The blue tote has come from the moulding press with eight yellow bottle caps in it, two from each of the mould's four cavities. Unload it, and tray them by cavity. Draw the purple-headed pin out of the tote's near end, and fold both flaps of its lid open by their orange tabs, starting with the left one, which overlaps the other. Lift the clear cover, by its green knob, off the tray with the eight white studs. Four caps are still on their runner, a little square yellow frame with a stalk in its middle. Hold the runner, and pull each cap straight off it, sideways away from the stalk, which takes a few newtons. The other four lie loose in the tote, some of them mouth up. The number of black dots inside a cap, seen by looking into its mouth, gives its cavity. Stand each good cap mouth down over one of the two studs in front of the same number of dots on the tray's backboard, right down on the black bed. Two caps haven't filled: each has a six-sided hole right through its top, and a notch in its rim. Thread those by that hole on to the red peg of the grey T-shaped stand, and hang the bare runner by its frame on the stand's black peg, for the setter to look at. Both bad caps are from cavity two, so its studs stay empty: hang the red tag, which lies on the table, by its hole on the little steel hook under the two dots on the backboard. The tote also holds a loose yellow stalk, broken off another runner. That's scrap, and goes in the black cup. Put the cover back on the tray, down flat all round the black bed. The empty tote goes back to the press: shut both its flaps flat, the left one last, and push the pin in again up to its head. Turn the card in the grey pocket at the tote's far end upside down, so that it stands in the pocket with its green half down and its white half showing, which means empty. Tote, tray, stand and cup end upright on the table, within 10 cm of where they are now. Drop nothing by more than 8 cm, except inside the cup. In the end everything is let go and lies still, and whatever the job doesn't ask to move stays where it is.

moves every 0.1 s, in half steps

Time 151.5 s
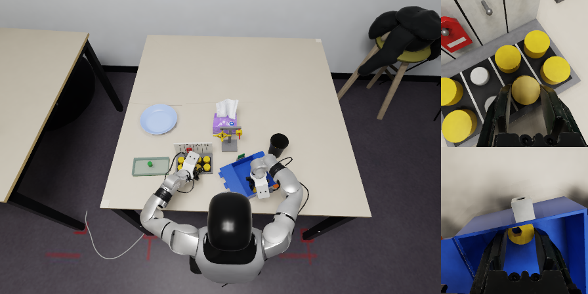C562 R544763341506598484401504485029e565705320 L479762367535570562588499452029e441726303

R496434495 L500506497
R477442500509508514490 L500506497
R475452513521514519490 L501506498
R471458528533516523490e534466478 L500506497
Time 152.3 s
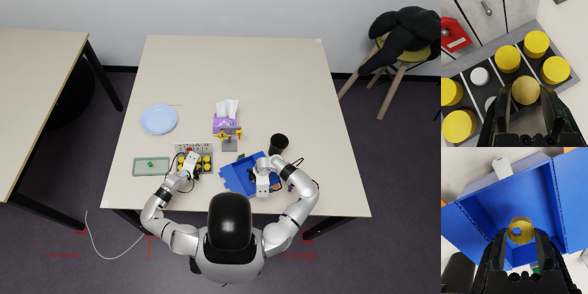C562 R539750348490599513400490499029e574696314 L479762368535570563588499452029e441726303

R478474541542516517490 L500504497
R477472543544516518490 L500504497
R476472545544516518490 L498504496
R479470544544518518490 L500504497
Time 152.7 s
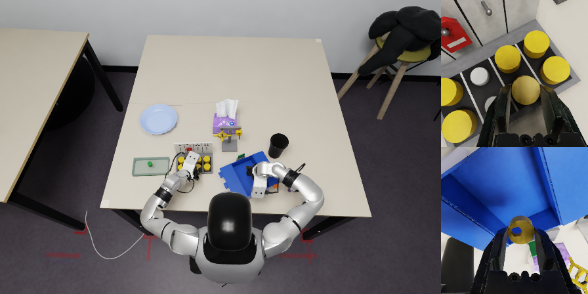C562 R536747354483592536402480506029e578697311 L479762368535570563588499452029e441726303

R479468544544518518490 L500504497
R480466545544518518490 L500504497
R480466545544516518490 L500504497
R482464544545516520490 L500504497
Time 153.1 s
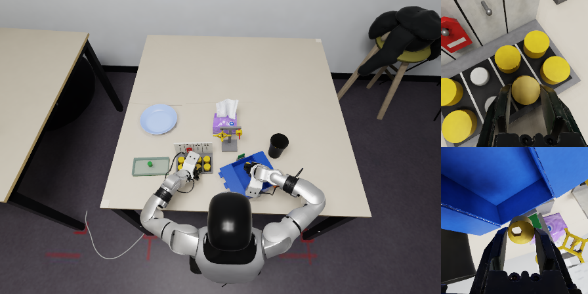C562 R534743361480579558406469511029e579700309 L479762368535570563588499452029e441726303

R482464544545518520490 L500504497
R480464543547518518490 L500504497
R480460545547518518490 L500504497
R482462544547518518490 L500504497
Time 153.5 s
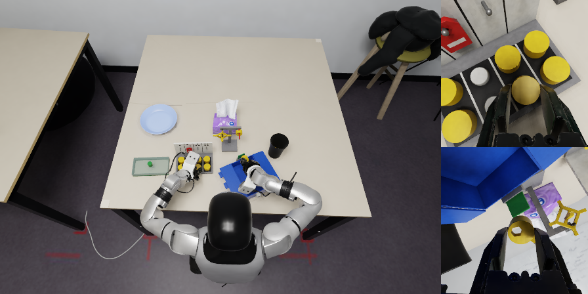C562 R530739367480561577411456511029e578705310 L479762368535570563588499452029e441726303

R484466541545516517490 L500504497
R488468541545518517490 L500504497
R488466541545520517490 L500504497
R490470543545520517490 L500504497
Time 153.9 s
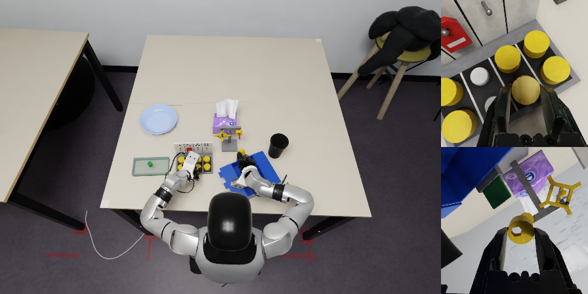C562 R527736374483539590417445509029e574713312 L479762368535570563588499452029e441726303

R492474540543520516490 L500504497
R498480529533514510490 L500504497
R501482526521508506490 L500504497
R502484524515504504490 L500504497
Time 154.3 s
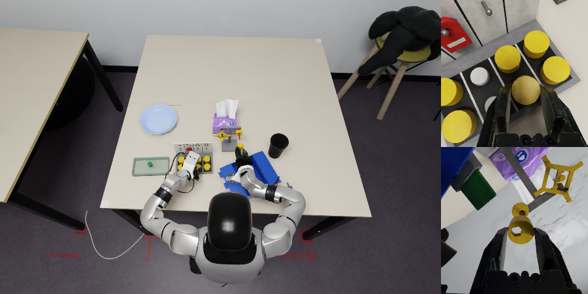C562 R526735379489524596421440506029e569718313 L479762368535570563588499452029e441726303

R497488520512502504490 L500504497
R497486520512502504490 L500504497
R498486519510502503490 L500504497
R498486519509502504490 L500504497
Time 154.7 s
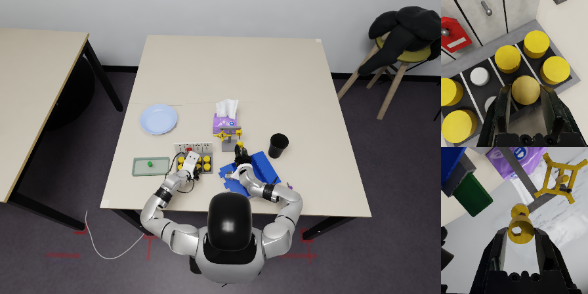C562 R526735382490521597421439505029e567719314 L479762368535570563588499452029e441726303

R497484520511504506490 L500504497
R497484513509502504490 L500504497
R500486507506502502490 L500504497
R499484504 L500504497
